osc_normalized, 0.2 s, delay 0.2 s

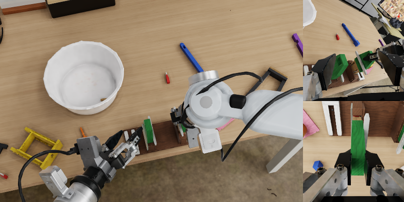R 555 -99 110, 35 0 -94, 1 100 0, 16. L 515 48 192, 69 -64 -34, -32 -69 65, 65. Camera 181 80 1010, 44 -11 -89, -24 -97 0

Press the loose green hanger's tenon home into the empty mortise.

[-0.002, -0.004, -0.005, 0.000, 0.000, 0.000, 1.00, 0.000, 0.000, 0.000, 0.000, 0.000, 0.000, -0.30]
